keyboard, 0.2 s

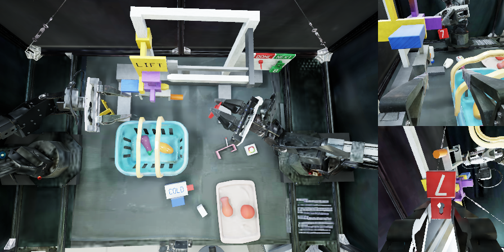R 105 632 144, -88 -3 48, -46 -28 -84, 23. L -164 646 149, 100 5 -1, -1 2 -100, 49. Camera 899, 3 99 14, 100 -3 0

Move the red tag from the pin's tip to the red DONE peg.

R> d31 f16 w20 k1 e9 x23 L> a13 f11 w23 l1
